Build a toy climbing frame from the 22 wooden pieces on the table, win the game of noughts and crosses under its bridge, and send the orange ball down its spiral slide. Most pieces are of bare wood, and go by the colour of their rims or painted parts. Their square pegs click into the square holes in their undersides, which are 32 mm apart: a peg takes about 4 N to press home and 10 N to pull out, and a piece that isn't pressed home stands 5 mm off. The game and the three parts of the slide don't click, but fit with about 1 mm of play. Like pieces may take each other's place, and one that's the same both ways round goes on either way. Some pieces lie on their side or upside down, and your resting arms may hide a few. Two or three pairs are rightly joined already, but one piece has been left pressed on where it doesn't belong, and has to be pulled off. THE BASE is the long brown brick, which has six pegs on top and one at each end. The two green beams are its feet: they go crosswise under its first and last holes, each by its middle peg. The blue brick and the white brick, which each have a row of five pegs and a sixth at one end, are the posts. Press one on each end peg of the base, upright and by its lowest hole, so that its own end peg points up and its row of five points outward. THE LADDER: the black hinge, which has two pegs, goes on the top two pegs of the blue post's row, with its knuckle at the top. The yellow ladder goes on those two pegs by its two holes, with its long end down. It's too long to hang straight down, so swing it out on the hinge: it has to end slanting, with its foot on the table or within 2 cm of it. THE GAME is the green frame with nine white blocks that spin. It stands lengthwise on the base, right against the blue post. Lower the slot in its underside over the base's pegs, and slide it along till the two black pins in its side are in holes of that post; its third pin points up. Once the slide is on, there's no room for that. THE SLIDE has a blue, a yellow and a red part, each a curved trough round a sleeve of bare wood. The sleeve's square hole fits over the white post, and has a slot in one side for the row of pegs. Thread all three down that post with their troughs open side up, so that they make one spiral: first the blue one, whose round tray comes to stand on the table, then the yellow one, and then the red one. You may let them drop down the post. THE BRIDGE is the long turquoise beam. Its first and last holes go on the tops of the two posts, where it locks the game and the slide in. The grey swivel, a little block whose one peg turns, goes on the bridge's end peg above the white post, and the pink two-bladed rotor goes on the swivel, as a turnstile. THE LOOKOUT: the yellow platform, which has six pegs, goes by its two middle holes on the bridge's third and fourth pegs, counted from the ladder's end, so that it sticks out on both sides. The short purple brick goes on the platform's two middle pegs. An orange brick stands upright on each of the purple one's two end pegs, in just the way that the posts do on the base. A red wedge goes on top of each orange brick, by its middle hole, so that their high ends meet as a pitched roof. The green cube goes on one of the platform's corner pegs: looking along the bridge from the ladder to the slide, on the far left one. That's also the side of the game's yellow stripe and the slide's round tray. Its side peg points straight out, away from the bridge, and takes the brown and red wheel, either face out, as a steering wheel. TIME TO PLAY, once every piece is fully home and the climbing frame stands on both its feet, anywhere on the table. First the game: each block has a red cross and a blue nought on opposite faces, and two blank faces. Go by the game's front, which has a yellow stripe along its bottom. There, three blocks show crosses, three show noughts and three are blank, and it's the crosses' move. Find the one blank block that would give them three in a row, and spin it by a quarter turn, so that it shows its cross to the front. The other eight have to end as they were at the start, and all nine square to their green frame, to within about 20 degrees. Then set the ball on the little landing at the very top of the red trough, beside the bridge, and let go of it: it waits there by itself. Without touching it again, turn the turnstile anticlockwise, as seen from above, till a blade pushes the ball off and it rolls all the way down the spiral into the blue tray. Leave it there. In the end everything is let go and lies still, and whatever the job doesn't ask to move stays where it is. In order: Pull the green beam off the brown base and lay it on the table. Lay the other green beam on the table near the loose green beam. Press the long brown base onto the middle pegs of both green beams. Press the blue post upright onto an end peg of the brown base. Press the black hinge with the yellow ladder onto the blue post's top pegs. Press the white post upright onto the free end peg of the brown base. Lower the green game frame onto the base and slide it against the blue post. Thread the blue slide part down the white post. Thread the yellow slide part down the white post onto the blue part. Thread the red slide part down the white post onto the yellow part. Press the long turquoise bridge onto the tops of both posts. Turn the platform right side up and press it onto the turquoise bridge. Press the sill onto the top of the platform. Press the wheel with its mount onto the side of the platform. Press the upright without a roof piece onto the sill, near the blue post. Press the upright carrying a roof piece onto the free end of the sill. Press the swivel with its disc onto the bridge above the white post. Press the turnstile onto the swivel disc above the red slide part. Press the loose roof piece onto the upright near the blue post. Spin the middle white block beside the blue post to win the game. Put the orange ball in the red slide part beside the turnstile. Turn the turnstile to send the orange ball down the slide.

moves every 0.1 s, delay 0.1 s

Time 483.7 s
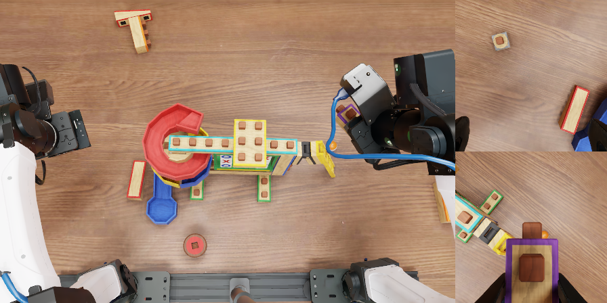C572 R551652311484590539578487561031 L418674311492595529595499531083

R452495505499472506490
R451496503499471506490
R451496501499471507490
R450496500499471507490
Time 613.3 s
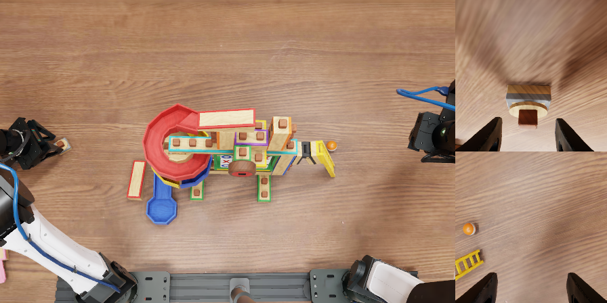C572 R594674312509595528595500469050 L396720324541587528443500582038

L504501502
L502499501
L501499501
L501499502
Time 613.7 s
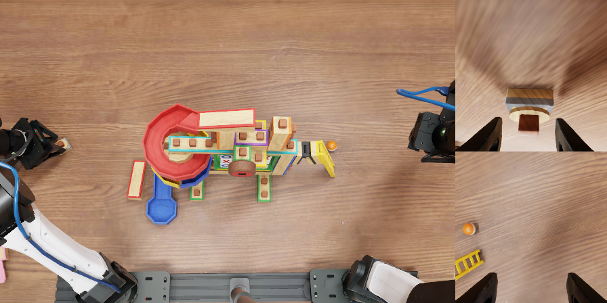C572 R594674312509595528595500469050 L397721324541587528443501582038

L502499502
L501499502
L501499501
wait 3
L500499501501500499462
L500499501501500499462
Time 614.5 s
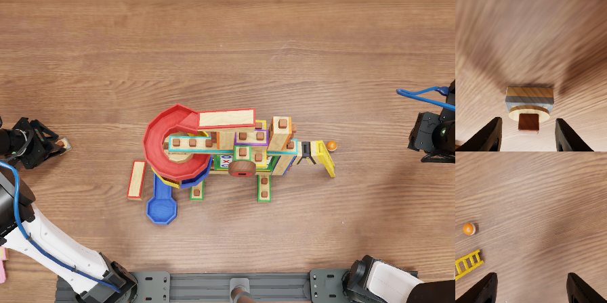C572 R594674312509595528595500469050 L397721324541587528442501582038

L500499500501500500488
L499500500500500500489
L499500500500500500489
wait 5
L497479504502501502490
L494459507504501504490
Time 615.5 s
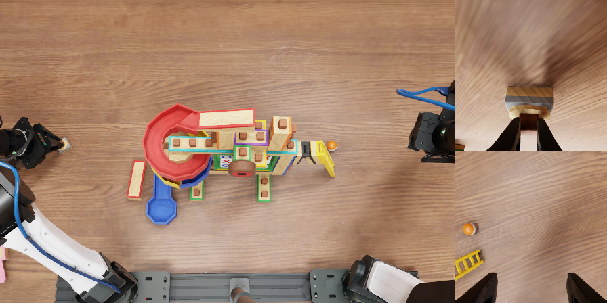C572 R594674312509595528595500469050 L398721325542586529442501582012

L501444510505503506490
L510435511507505508490
L522431510507508509490
L528434507506509508490
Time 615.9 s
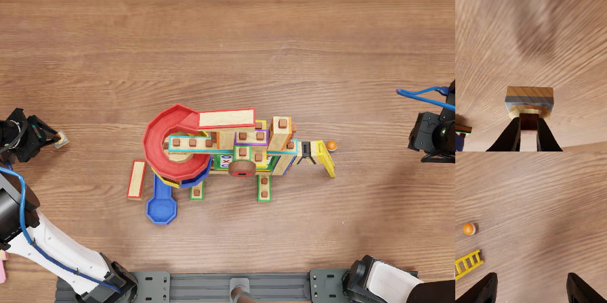C572 R594674312509595528595500469050 L401708326542586528445500584012

L531437502506509508490
L532439498506508508490
L534440494505508508490
L536441492505508507490
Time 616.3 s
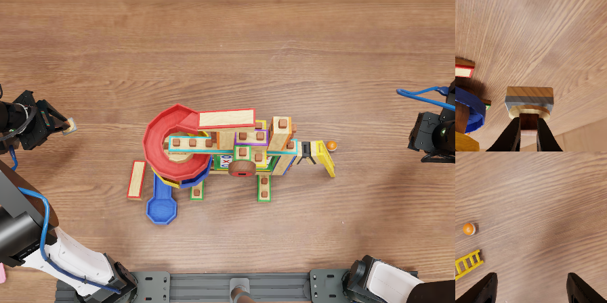C572 R594674312509595528595500469050 L413691326543587526455496589012

L538445489505508507490
L540448487505509506490
L541450483505509506490
L540452481506509506490
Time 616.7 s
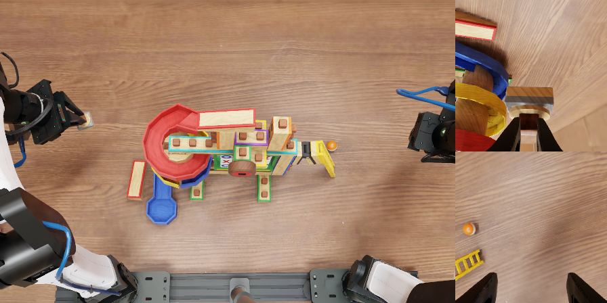C572 R594674312509595528595500469050 L428676322543587522466493594012

L541455477505509505490
L542456475505509505490
L540465479504509504490
L538473484503508503490
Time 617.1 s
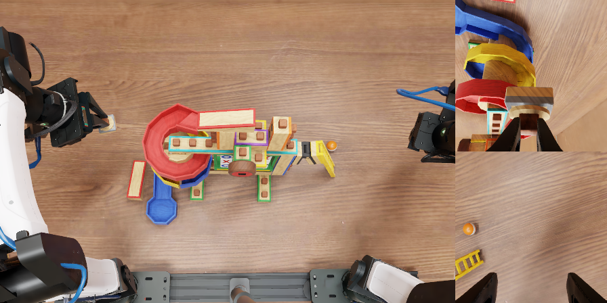C572 R594674312509595528595500469050 L441665316544588519477491597012

L533480488501507503490
L534489493498507502490
L536495497496507502490
L536501499494507502490
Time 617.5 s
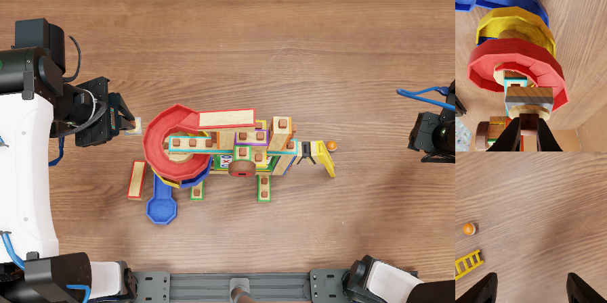C572 R594674312509595528595500469050 L457659313546588512490491599012

L532506499494506502490
L526505497495504502490
L521503496497503502490
L516502497499502502490
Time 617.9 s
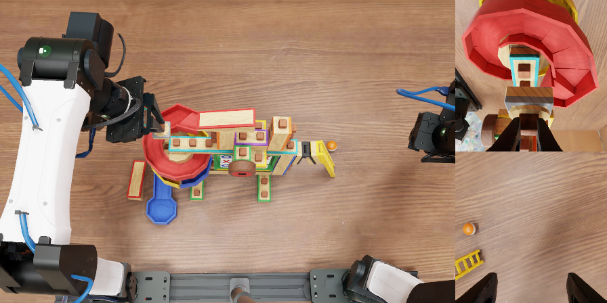C572 R594674312509595528595500469050 L469661312547588501499499600012

L509505498
L503507499500499502490
L499510497
L498510497
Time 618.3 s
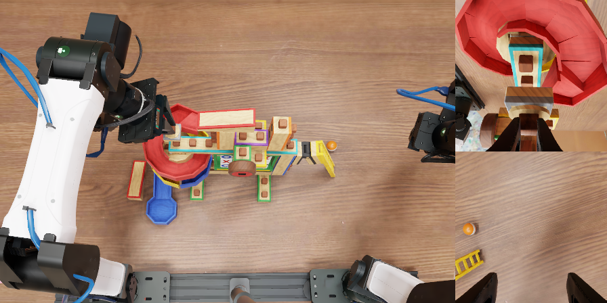C572 R594674312509595528595500469050 L473663312547588499501501600012

L498509497
L498508496
L498507495500500502490
L498503495
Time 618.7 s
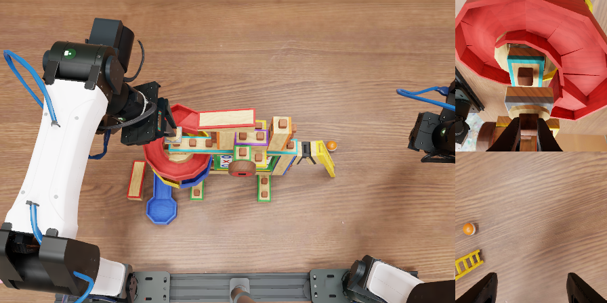C572 R594674312509595528595500469050 L473667312547588498500503600012

L498500496
L498499497
L498499497
L499498497
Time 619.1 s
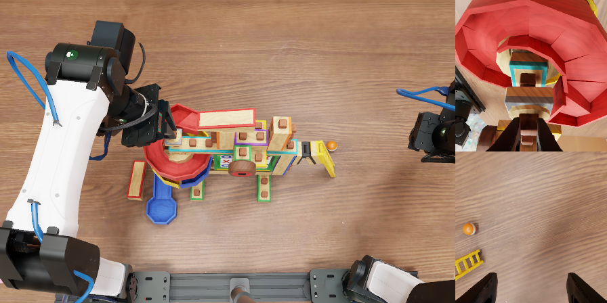C572 R594674312509595528595500469050 L473668312547588497500504600012

L499496498
L499497499
hold
hold
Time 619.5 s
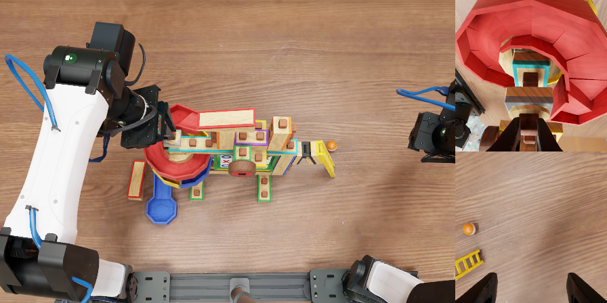C572 R594674312509595528595500469050 L472667311546589498501502600012

hold
L501503500
L502505499501500499490
L503508499502500499490
L503505498
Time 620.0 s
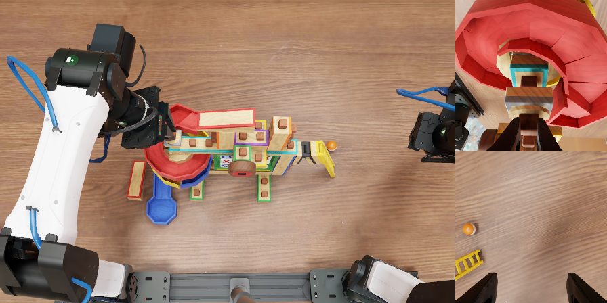C572 R594674312509595528595500469050 L472669311546589499500501600012

L502502498
hold
hold
hold
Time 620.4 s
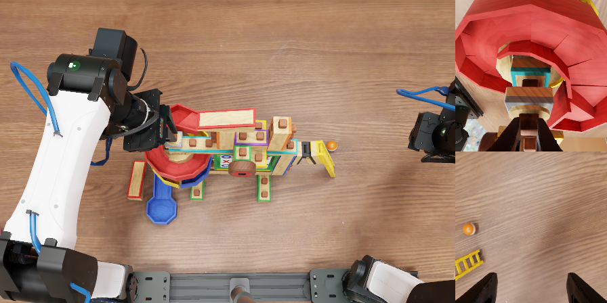C572 R594674312509595528595500469050 L473670311546589500500500600012

L502500500
L502501500
L502501500
hold
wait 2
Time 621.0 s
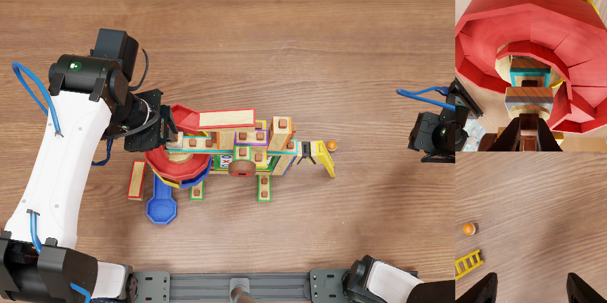C572 R594674312509595528595500469050 L473670311546589500500500600012

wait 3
L500500499
L500501499
hold
hold
L500501500
hold
hold
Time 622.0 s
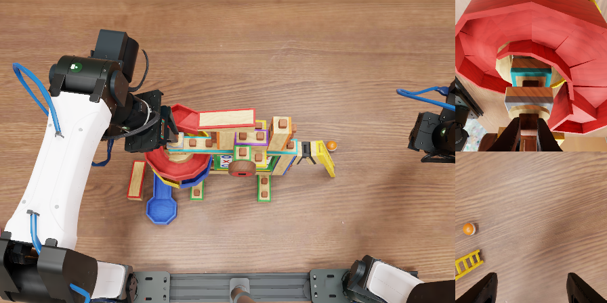C572 R594674312509595528595500469050 L473670311546589500500500600012

L500501500
L500501500
L500502500
L499502500
L499504500
L499506500
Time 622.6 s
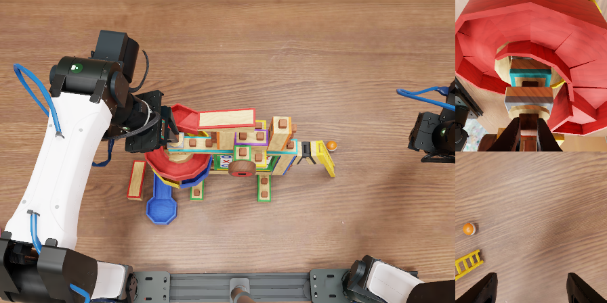C572 R594674312509595528595500469050 L473671311547588500500500600012

L499505500
L499503500
L499502500
L499502500
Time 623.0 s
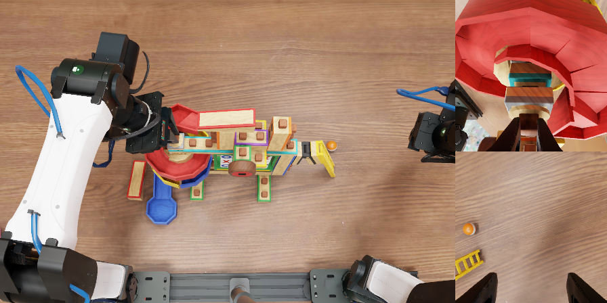C572 R594674312509595528595500469050 L473672311547588500500499600012

L499502500
L499502500
L499502500
L499502500
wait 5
L496511499498499503490
L491520499496499506490
L488524498494499508490
L485528497492499511490
L484529496492500512490
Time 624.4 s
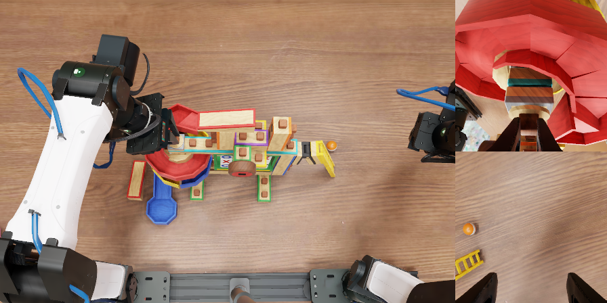C572 R594674312509595528595500469050 L473673311547588501500499600012

L482531496491500513490
L482530497492500513490
L483530497492500512490
L490518499495500507490
L497506501499500502490
L500500502501501500490
L503495503502501498490
L503498501501501499490
L501501500500501500490
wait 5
L500501501500500500523
L500501501500500500523
L501500501500500500516
L501499502
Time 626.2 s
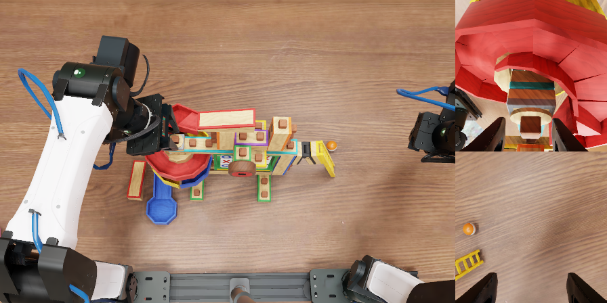C572 R594674312509595528595500469050 L473673311547588500500500600033

L500499502
L500499502
hold
hold
L500499501
L500498501
L500498501
L500498501
L500498501
L501498501
L501498501
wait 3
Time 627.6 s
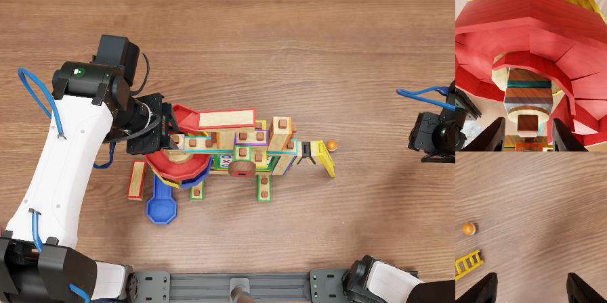C572 R594674312509595528595500469050 L473673311547588501500499600033

hold
L492488502
L484475504500499500500
L472477502504502502500
L462486500508505505500
L458494495509507507500
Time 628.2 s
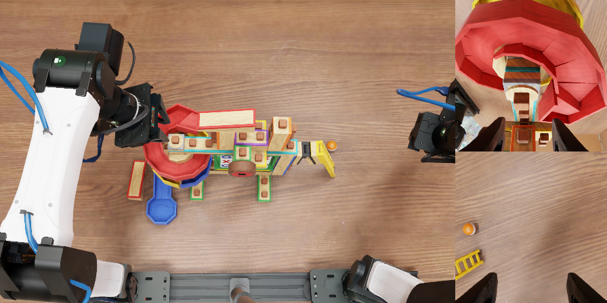C572 R594674312509595528595500469050 L468667313546589503498498600033

L458501490508510509500
L458506486507512509500
L458513481505513509500
L469514482503511508500
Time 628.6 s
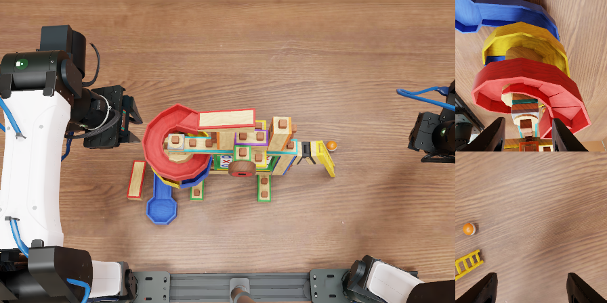C572 R594674312509595528595500469050 L455667312540591506504491600033

L469514480502513508500
L466513479503514508500
L459515477504514509500
L459516475503516510500
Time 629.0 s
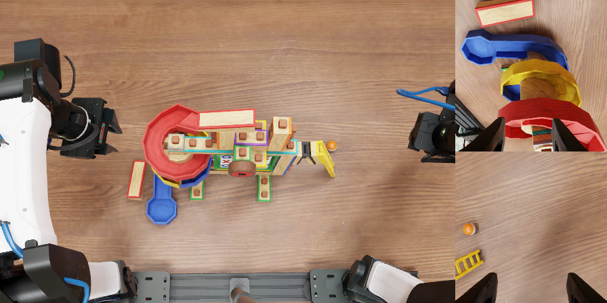C572 R594674312509595528595500469050 L444672308535594505514489599033

L459516476503517510500
L460516476503518510500
L460517474501519509522
L461518473500520508522
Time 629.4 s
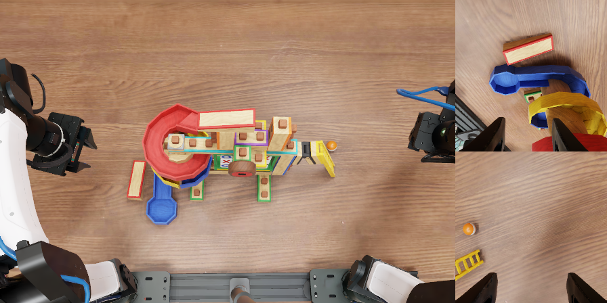C572 R594674312509595528595500469050 L431676302528596503526489596039

L462518473499521507510
L474514479499517505500
L475516479498517504500
L472520477496518504500
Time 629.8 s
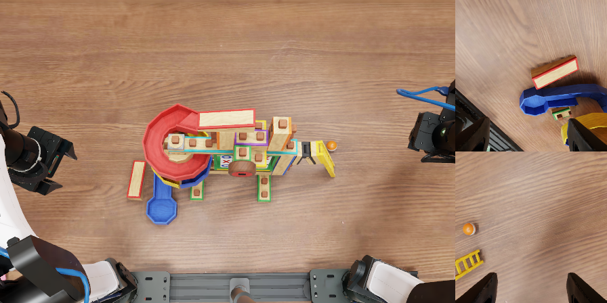C572 R594674312509595528595500469050 L420680296522597501540490591055

L466524474495519503500
L476519478495516502500
L476518477495518502500
L473518475496519502500
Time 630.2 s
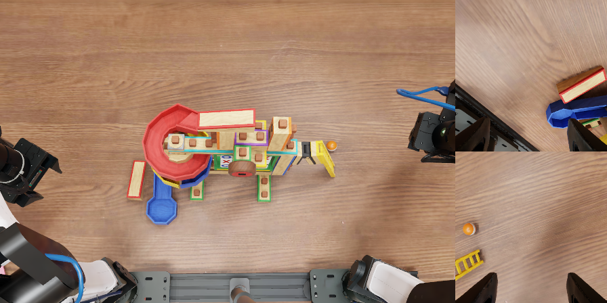C572 R594674312509595528595500469050 L410685291519598496552493585055

L467521472495520502500
L464521472495521502500
L463519474495522502500
L463518475495523502500
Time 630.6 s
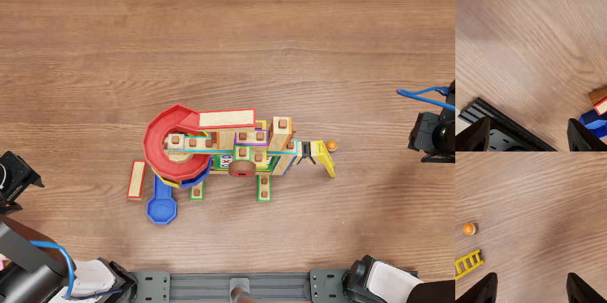C572 R594674312509595528595500469050 L399690285515599492565496576055

L474512482496518501500
L474511483497518501500
L468512483497518502500
L462516480497519502500
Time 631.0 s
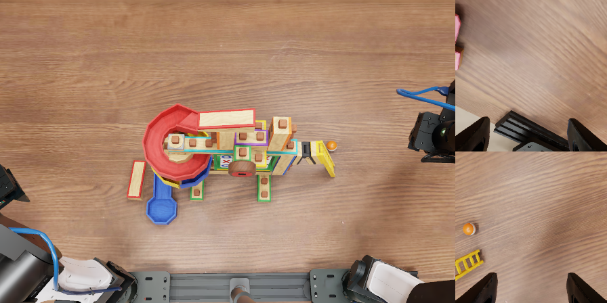C572 R594674312509595528595500469050 L390695280512598487576499565055

L474512483496515501500
L476512481496516499500
L472514479496517499500
L467518475495518499500
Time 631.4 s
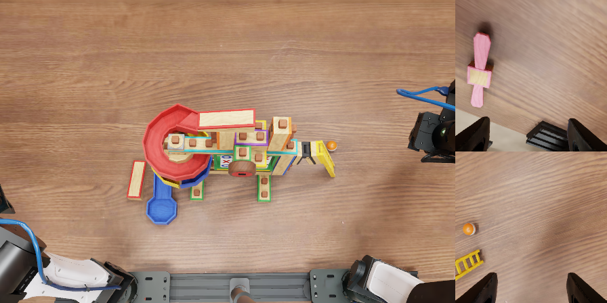C572 R594674312509595528595500469050 L380700276510598484584501554055

L478513479495515499500
L482512480496515498500
L483511481497514498500
L483513480496513497500
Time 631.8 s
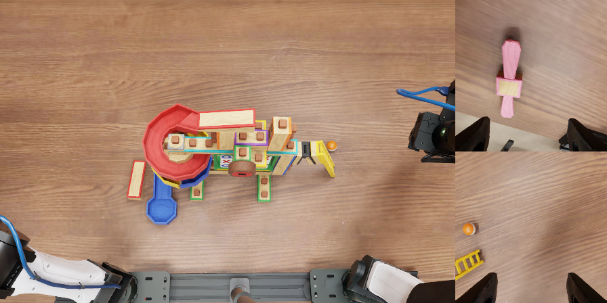C572 R594674312509595528595500469050 L373705270508598480591501542055

L486512482496512497500
L490507488497509498500
L495507490498506499500
L499509492499504499500
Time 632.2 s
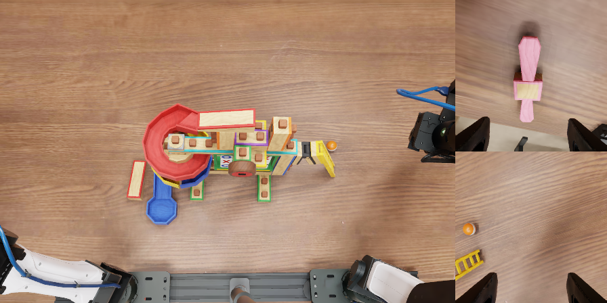C572 R594674312509595528595500469050 L369708266509597476594500533055

L501511492499503499500
L506513491498502497500
L509514490498502496500
L509515489498502496500
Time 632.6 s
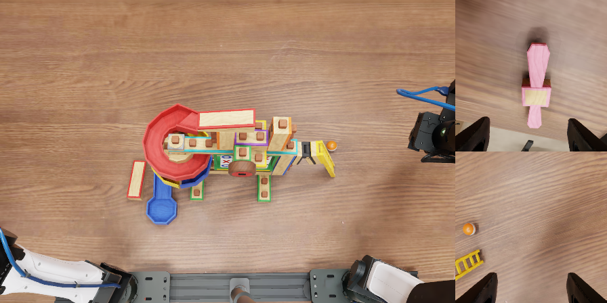C572 R594674312509595528595500469050 L367710266506597477595501531055

L508514489498501496500
L508512490498501496500
L508509492498501497500
L507507492498501497500
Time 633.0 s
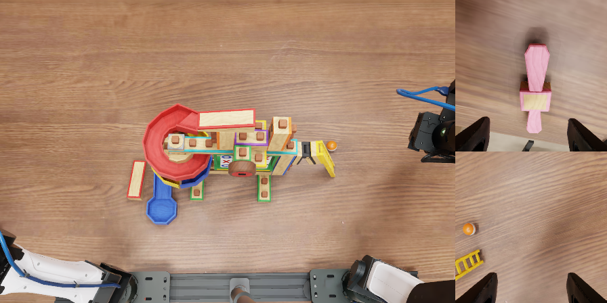C572 R594674312509595528595500469050 L368712266507597477595501530055

L507506492498501497500
L506506493498501497500
L507506493498500497500
L505505494
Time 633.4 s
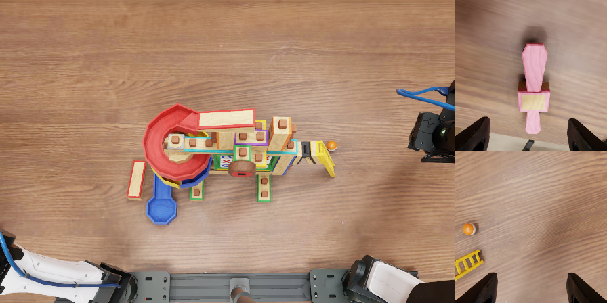C572 R594674312509595528595500469050 L368713265508597477595500530055

L503503496
L502502497
hold
hold
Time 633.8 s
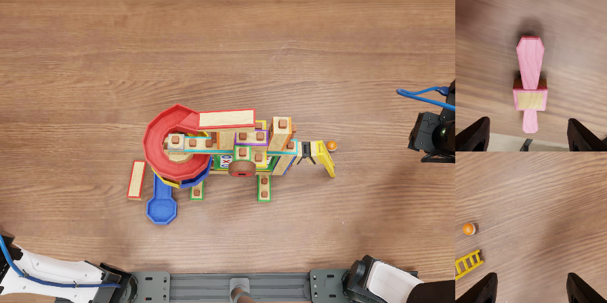C572 R594674312509595528595500469050 L369714264509596475595498530055

hold
hold
L500509497
L500516495
L502516494
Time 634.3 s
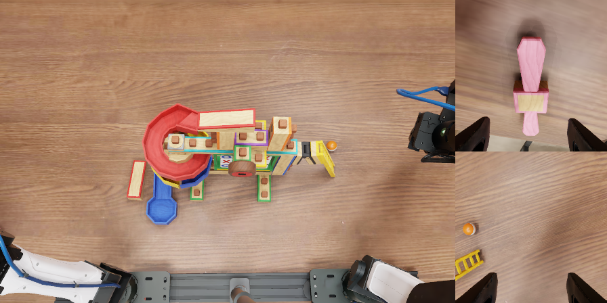C572 R594674312509595528595500469050 L369715263509597476595499530055

L503515495
L502513496
L502512497
L502508497
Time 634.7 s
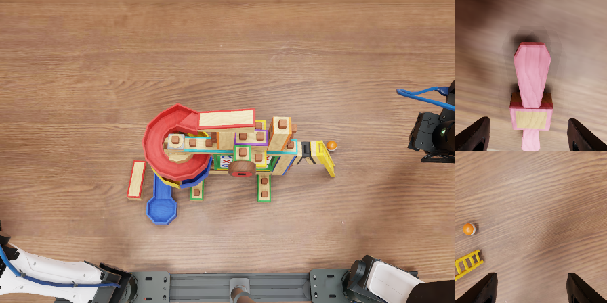C572 R594674312509595528595500469050 L370720262509597476595499530055

L501507498
L500507498
L501508498
L502509498
